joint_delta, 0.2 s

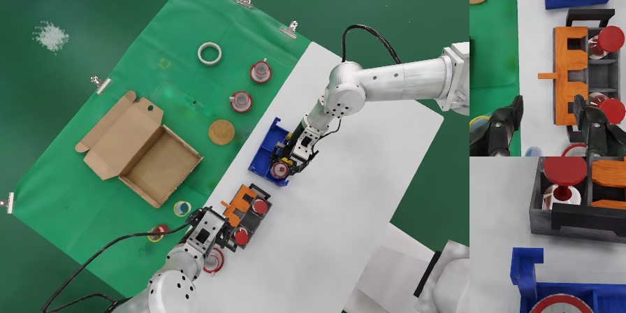R joints 49 34 -150 69 81 -58 9, 311 -74 51, -4 50 -87, 100 9 1, 58. L joints -71 -41 149 -70 -82 78 -19, 405 167 169, -1 -34 -94, -100 1 0, 53. Camera 402 84 886, 8 -13 -99, -83 -55 0

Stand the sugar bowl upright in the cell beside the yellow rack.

R499499501496502501498486 L500500500500500500500502
